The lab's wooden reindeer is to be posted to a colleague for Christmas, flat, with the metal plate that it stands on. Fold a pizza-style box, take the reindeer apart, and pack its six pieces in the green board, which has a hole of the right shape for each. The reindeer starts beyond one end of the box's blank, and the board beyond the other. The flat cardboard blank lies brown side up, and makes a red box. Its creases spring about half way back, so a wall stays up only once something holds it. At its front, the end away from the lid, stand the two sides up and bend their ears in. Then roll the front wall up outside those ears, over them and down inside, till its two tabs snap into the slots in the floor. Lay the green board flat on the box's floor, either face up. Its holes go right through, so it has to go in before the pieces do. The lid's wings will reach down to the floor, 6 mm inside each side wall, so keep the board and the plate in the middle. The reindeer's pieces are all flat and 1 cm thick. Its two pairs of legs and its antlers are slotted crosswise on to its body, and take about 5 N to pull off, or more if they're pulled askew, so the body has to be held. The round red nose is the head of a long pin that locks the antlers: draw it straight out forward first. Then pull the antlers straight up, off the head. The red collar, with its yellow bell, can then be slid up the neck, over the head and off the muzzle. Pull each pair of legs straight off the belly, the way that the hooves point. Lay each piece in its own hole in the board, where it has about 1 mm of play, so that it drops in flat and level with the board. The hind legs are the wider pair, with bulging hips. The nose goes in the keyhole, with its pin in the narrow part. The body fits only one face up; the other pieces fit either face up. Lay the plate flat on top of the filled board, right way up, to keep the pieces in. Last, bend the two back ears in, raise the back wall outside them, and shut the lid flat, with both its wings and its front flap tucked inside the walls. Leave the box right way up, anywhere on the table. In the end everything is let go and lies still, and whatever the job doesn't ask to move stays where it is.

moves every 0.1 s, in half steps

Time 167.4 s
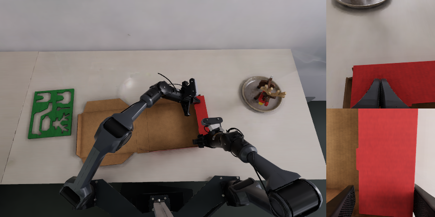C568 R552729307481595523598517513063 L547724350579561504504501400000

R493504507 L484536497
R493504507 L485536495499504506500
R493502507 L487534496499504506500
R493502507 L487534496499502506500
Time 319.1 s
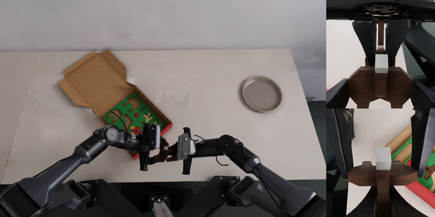C568 R510696287421561502506504600010 L506693288573568493495496400070

R508492499 L492508499
R510490500 L490510500
R510488500 L486514500
R510486502 L484516499
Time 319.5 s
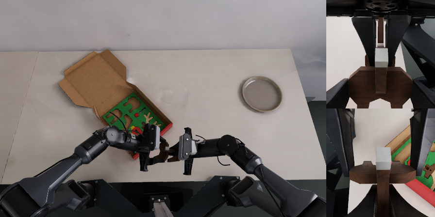C568 R511695287421561502506504600010 L506693287574567493494496400070

R510486502 L482518501
R510486502 L482516501
R510486500 L484512501
R510490500 L486510501
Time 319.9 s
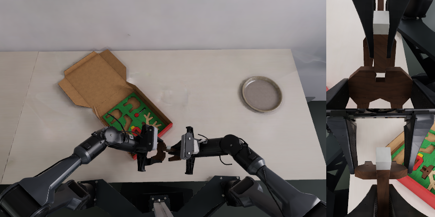C568 R512693287420560503506504600010 L503696288572569493494496400070

R508496499 L489504502
R509498497 L489504502
R511496498 L489504504
R511494498 L487506504
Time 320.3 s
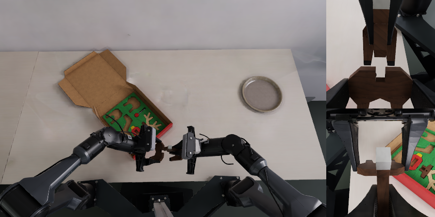C568 R513692287420560503506504600010 L502698288572569493494496400070

R509496497 L489504502
R506500499 L494500501
R504502499 L496496501
R502502498 L498494502
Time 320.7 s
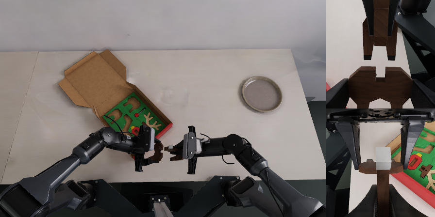C568 R513691287420560503506504600010 L501699288572569493494496400070

L498494502
L498494502
R502504498 L498494502
R502502498 L498494502
L498494500
R502502498 L498496498
R502502498 L500496498
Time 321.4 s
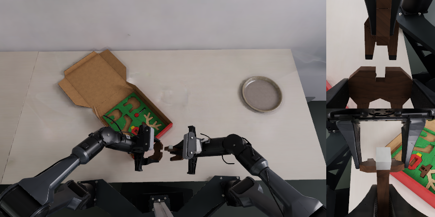C568 R513691287420561503506504600010 L501699288572569494495497400070

hold
hold
hold
hold
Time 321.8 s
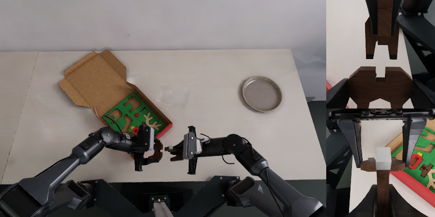C568 R514691287421561502506504600010 L501699288572569494495497400070

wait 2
L488508524499494508490
L475518550495484515490
L470522564495480519490
L467530571494478523490
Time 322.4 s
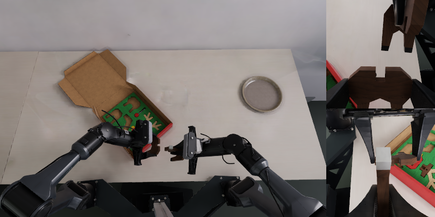C568 R514691287421561502506504600010 L497700295568573498503495400070

L466532575493476525490
L467532571494476523490
R499502504489508502491 L464532575493476525490
R496504509479516502491 L463532581495474526490
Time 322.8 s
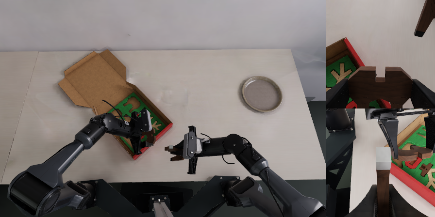C568 R514691287421561503508506600010 L492704306559581503515492402070

R494506509477520502491 L466530577496476524490
R492506511473524503491 L464532577496476524490
R491508515471526503491 L464532579495474526490
R491510515471524501491 L465530573496476524490
